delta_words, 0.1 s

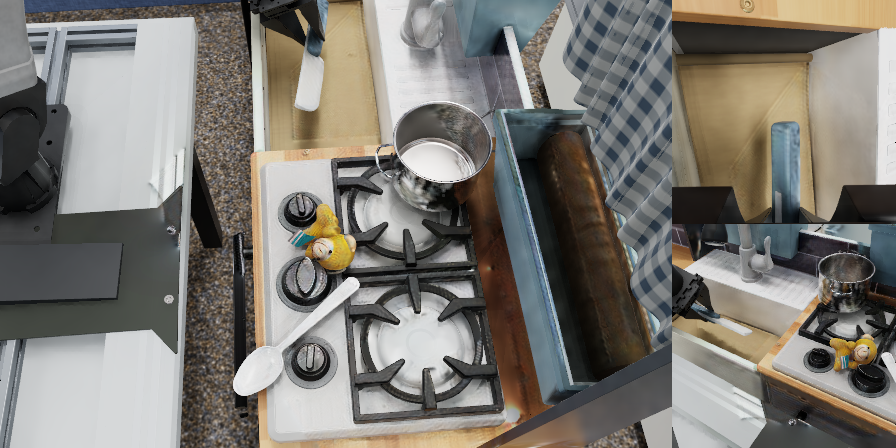R -28 624 587, 41 89 20, 91 -42 0, 20. Camera 745, 1 89 46, 100 -1 0

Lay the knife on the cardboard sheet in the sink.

R right 31 down 34 away 25 tipaway 3 ccw 1 tipleft 2 close 19
